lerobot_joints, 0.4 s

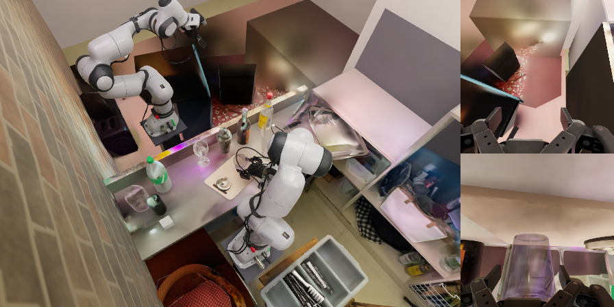R joints 11 19 24 -156 103 123 5, 184 -90 60, -28 86 -42, -95 -31 0, 89. L joints 4 -65 6 -159 4 123 6, 349 531 417, 50 3 -87, 1 -100 -2, 90. Camera -283 -635 1368, 30 42 -86, 81 -58 0
{"right_j1.pos": 11.3, "right_j2.pos": 19.2, "right_j3.pos": 23.5, "right_j4.pos": -155.6, "right_j5.pos": 102.8, "right_j6.pos": 123.2, "right_j7.pos": 4.8, "right_grip.pos": 99, "left_j1.pos": 3.7, "left_j2.pos": -64.6, "left_j3.pos": 6.1, "left_j4.pos": -158.7, "left_j5.pos": 4.0, "left_j6.pos": 123.4, "left_j7.pos": 5.9, "left_grip.pos": 100}

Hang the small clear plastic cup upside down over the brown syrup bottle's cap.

{"right_j1.pos": 11.3, "right_j2.pos": 18.4, "right_j3.pos": 23.7, "right_j4.pos": -156.0, "right_j5.pos": 102.9, "right_j6.pos": 123.0, "right_j7.pos": 5.3, "right_grip.pos": 100, "left_j1.pos": 3.7, "left_j2.pos": -64.6, "left_j3.pos": 6.1, "left_j4.pos": -158.7, "left_j5.pos": 4.0, "left_j6.pos": 123.4, "left_j7.pos": 5.9, "left_grip.pos": 100}
